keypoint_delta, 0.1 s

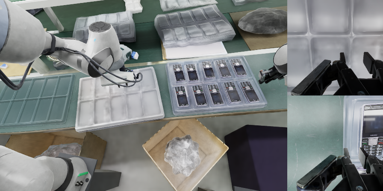R 525 620 384, 0 100 9, -100 0 -5, 24. L -164 625 406, 0 100 0, -99 0 -14, 38. Camera 705, -8 88 47, 100 9 0

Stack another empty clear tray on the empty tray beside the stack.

R500500500504500501495500500 L500523501505500500496500499
